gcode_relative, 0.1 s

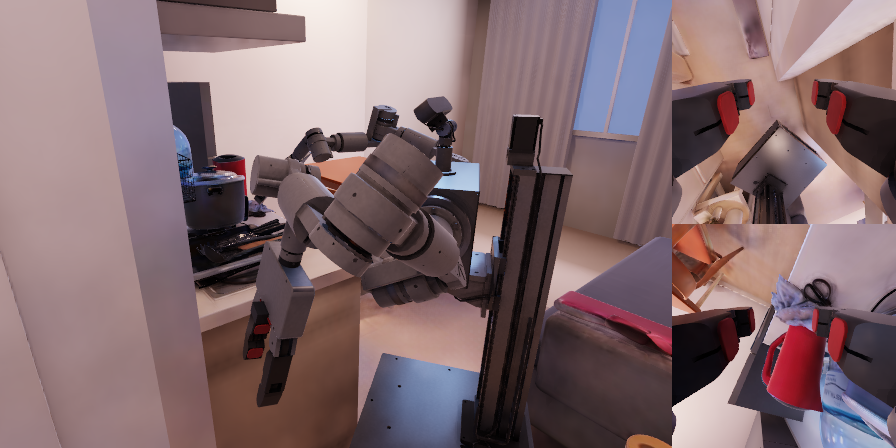R 838 -482 275, 66 -40 -64, 27 91 -30, 106. L 393 439 150, 28 2 -96, 63 -76 17, 106. Base. Head -13 40. Camera 14 1058 753, 30 -89 -34, -95 -32 0

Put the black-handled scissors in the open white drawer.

T1 G91 G1 X0.5 Y0.8 Z-7.2 A0.0 B0.1 C0.2 S106.0
